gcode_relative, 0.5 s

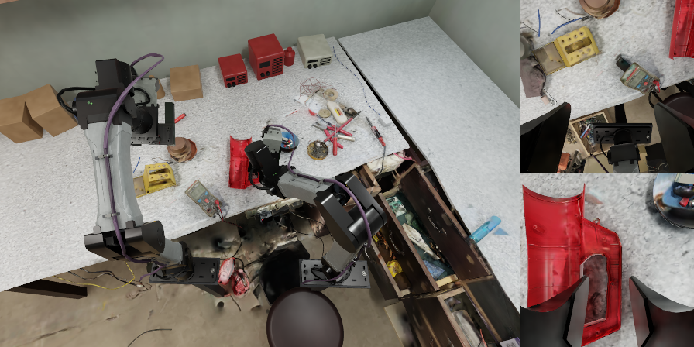R 355 2 64, 81 11 -58, -1 -98 -20, 43. L 277 272 299, 47 0 -88, 0 -100 0, 87. Camera -132 -20 913, 46 2 -89, 2 -100 -1

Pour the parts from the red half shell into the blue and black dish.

T1 G91 G1 X-42.9 Y-50.5 Z22.6 A-2.1 B2.2 C0.7 S67.1
